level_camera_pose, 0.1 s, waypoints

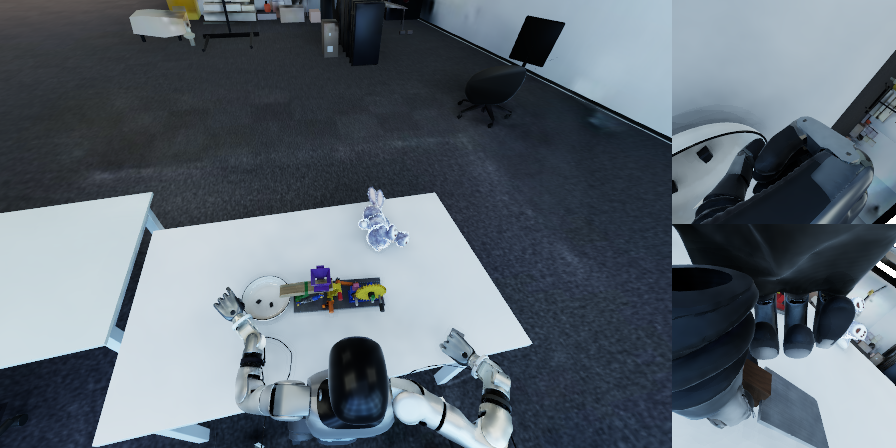R 399 969 309, 23 91 34, 81 2 -58, 17, tips 7 -81 133, 6 -111 131, 13 -77 86, 27 -80 86, 39 -82 70. L -353 932 473, -17 63 76, -65 -65 40, 34, tips 7 70 135, 3 117 134, 10 78 86, 25 81 82, 38 84 71. Camera 1011, 1 75 66, 100 -2 0
R600742327523591534581502442017t500500500i500500500m500500500r500500500l500500500 L412733368483563576435435540034t500500500i500500500m500500500r500500500l500500500

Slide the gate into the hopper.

R600742327522591534581502442000 L412733368484563576435435540036t500502499
